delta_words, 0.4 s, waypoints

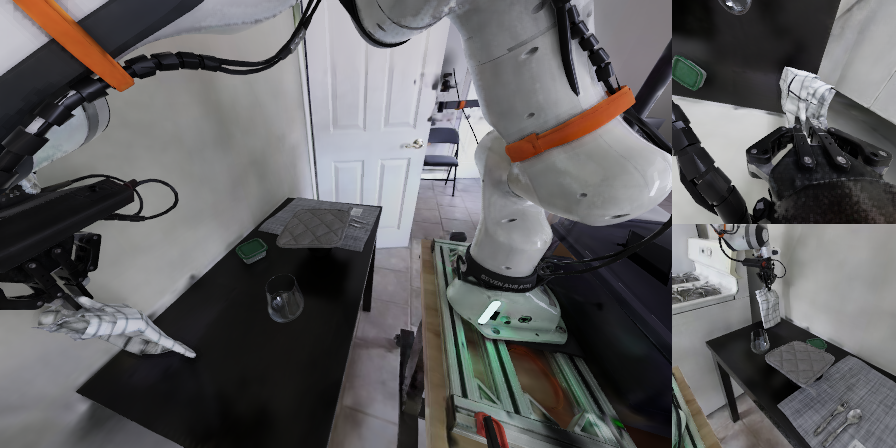R -406 251 208, -14 99 4, -14 2 -99, 9. Camera 481, -2 54 84, 100 4 0

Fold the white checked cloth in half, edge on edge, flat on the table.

R right 6 up 8 near 2 tipnear 1 ccw 1 tipright 1 close 9
